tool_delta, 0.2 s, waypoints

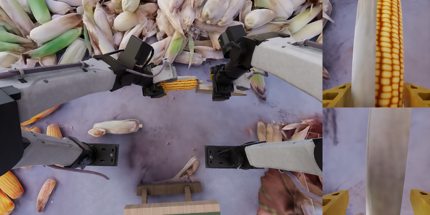R 202 526 203, -5 100 -2, -1 -2 -100, 65. L 2 516 212, 62 78 9, 16 -1 -99, 47. Camera 660, -1 97 23, 100 1 0

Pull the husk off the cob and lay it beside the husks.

R500499510502499500501 L500500500500500500456
